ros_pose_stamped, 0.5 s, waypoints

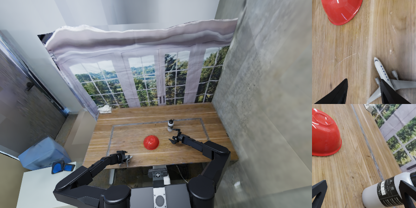R 535 -160 120, 60 74 -30, 70 -31 64, 99. L 377 265 100, 44 -47 -77, -88 -3 -48, 44. Camera -65 0 1227, 68 -3 -74, -8 -100 -3
right_pose: {position: {x: 0.5347, y: -0.1603, z: 0.1199}, orientation: {x: -0.555, y: -0.586, z: -0.589, w: 0.045}}
right_gripper: {position: 0.0991}
left_pose: {position: {x: 0.3774, y: 0.2651, z: 0.0996}, orientation: {x: -0.633, y: 0.696, z: -0.339, w: 0.005}}
left_gripper: {position: 0.0442}

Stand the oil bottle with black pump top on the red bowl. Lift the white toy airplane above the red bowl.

right_pose: {position: {x: 0.5858, y: -0.2164, z: 0.1041}, orientation: {x: -0.704, y: -0.336, z: -0.609, w: 0.146}}
right_gripper: {position: 0.0998}
left_pose: {position: {x: 0.3406, y: 0.3318, z: 0.0799}, orientation: {x: -0.790, y: 0.537, z: -0.278, w: -0.099}}
left_gripper: {position: 0.0445}
